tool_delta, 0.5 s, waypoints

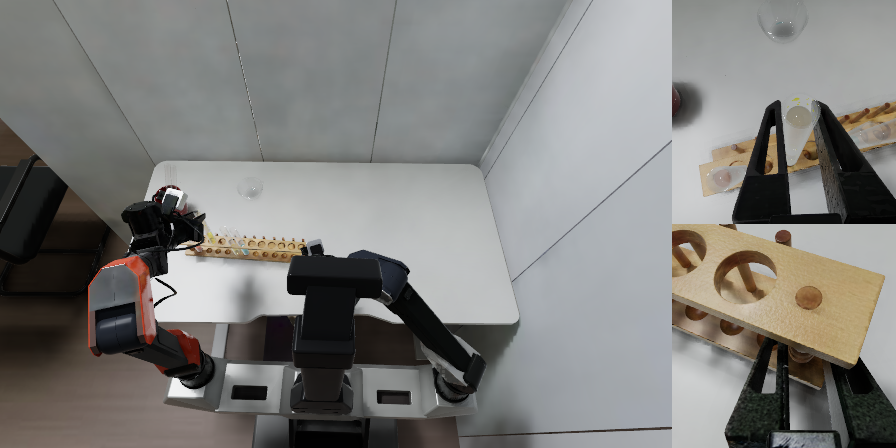R -57 997 486, -29 50 82, 94 1 34, 17. L -341 816 509, 26 51 82, 95 -1 -30, 16. Camera 1041, 2 86 51, 100 -2 0

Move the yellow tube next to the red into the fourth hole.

R500500500500500500489 L525526490500502501486
